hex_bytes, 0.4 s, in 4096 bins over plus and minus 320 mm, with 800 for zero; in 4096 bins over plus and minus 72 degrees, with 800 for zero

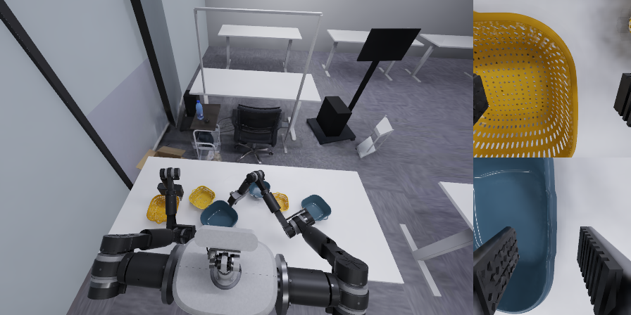R -4 1157 608, -36 93 -9, 66 32 68, 39. L -394 1148 644, 1 100 2, 99 -1 -10, 80. Camera 1270, 1 75 66, 100 -2 0

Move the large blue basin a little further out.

81E7F08718068027F7973800800800800800800000
